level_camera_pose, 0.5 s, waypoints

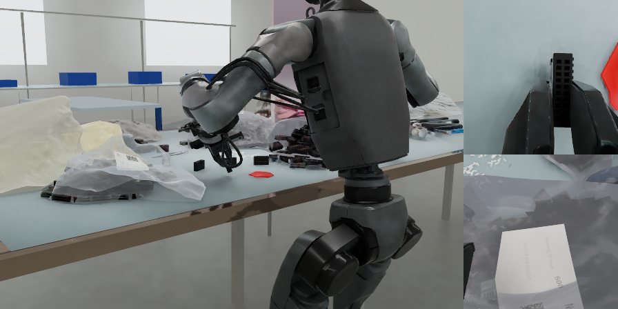R 278 57 1323, -71 60 38, 49 2 87, 82. L -12 207 1061, 28 76 59, 92 -39 7, 10. Camera 242, 0 18 98, 100 0 0
R570514581429560538549502587082 L497552515528576559592461507010

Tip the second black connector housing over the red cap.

L500552516539570560584446508005
